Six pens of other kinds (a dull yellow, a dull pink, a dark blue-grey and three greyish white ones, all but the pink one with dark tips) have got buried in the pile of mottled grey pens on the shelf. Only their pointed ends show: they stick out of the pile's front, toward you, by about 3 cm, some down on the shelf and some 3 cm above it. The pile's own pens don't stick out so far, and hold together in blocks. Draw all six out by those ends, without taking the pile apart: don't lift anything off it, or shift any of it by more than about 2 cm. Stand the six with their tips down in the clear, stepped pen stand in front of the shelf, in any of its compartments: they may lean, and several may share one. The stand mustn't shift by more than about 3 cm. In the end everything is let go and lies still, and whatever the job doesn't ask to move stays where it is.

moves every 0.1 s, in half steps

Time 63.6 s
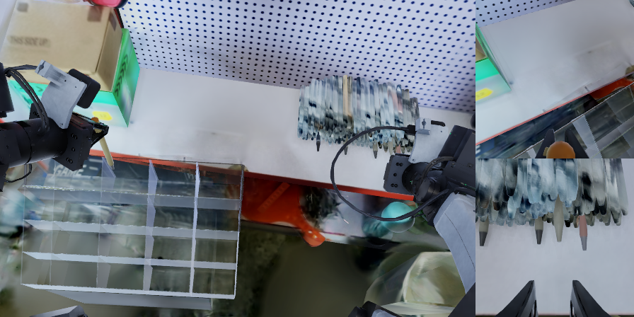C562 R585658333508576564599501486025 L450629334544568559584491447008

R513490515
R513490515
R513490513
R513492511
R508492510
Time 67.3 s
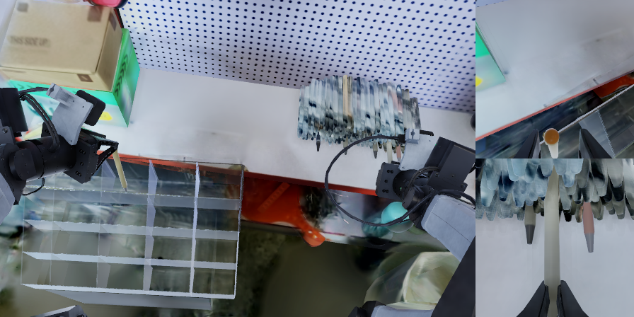C562 R586668333509575565599501486008 L449641335546567558584487448027

R475518425492494506493 L538460496477502483500
R472518423490494506493 L550462504475502481522
R472520421490494506493 L558470507471502479522
R470522411492494506493 L571468519469502475512
R470522411492494506493 L575468525469500473500
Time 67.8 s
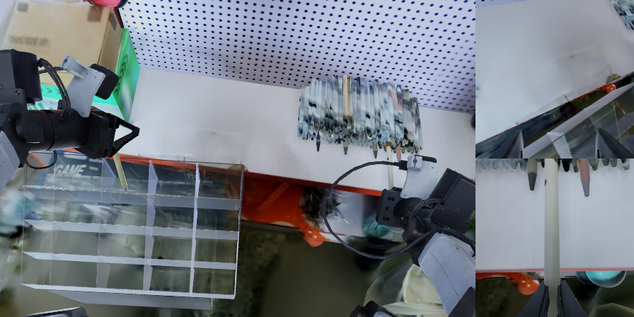C562 R584668322509575566599501485008 L458634338553569549581474448049

R470522423492492506493 L577474522469498473500
R471518433492492506493 L579478524469498473500
R466486454500484508493 L573480523471498477500
R458458468506476510493 L567482521473498479500
R455440480510472510493 L557484517477498481500
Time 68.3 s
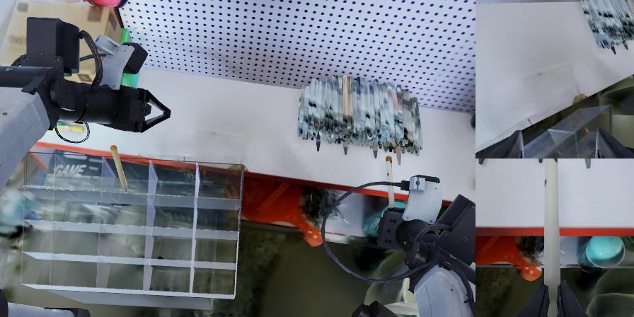C562 R581665311506573568599502489008 L472632345564568537576453455049

R438440501512468509493 L555486516477498481500
R421448518515466511493 L557488517479500481500
R413460524515468511493 L557488517479500483500
R411470532515470511493 L559488519479500483500
R416472538517474511493 L559488521481500483500
